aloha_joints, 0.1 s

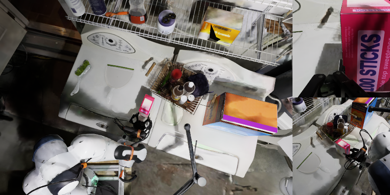R joints -11 24 -43 -148 144 106 24, 414 -398 58, 92 -33 -24, -34 -94 -2, 58. Camera 259 -409 1210, 22 0 -98, -1 -100 0
[-0.193, 0.424, -0.749, -2.587, 2.520, 1.853, 0.426, 0.68]

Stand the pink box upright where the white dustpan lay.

[-0.200, 0.457, -0.742, -2.566, 2.553, 1.839, 0.411, 0.22]
